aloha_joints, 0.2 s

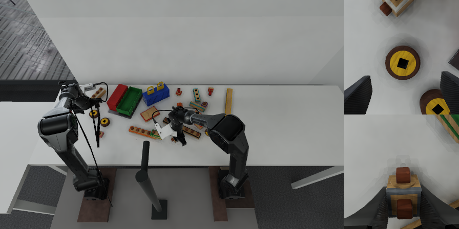R joints 45 109 -65 0 51 -75, 243 -64 27, 1 -1 -100, 88 48 1, 30. L joints 17 106 -73 -4 49 -3, 383 402 76, 23 5 -97, 34 -94 3, 74. Camera -175 -37 889, 54 0 -84, 0 -100 0
[0.302, 1.842, -1.278, -0.074, 0.850, -0.046, 0.81, 0.779, 1.904, -1.129, 0.000, 0.888, -1.317, 0.33]

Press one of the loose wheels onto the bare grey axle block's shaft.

[0.295, 1.872, -1.268, -0.061, 0.814, -0.064, 0.81, 0.779, 1.904, -1.129, 0.000, 0.888, -1.317, 0.00]
